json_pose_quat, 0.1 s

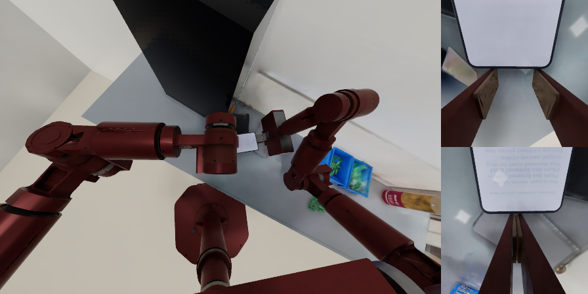R 491 -240 36, -1 10 -100, 100 5 -1, 0. L 479 -63 33, 0 -8 -100, -100 -7 0, 38. Base. Head -8 80. Camera 396 -11 531, 17 -11 -98, -10 -99 9
{"right": {"position": [0.491, -0.240, 0.036], "rotation": [0.039, -0.687, -0.725, -0.030], "gripper": 0.000}, "left": {"position": [0.479, -0.063, 0.033], "rotation": [0.028, 0.730, -0.683, 0.030], "gripper": 0.038}, "base": [0.000, 0.000, 0.000], "head": [-0.139, 1.395]}

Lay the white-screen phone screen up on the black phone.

{"right": {"position": [0.491, -0.241, 0.031], "rotation": [0.039, -0.686, -0.726, -0.033]}, "left": {"position": [0.479, -0.067, 0.029], "rotation": [0.029, 0.730, -0.682, 0.033], "gripper": 0.036}}
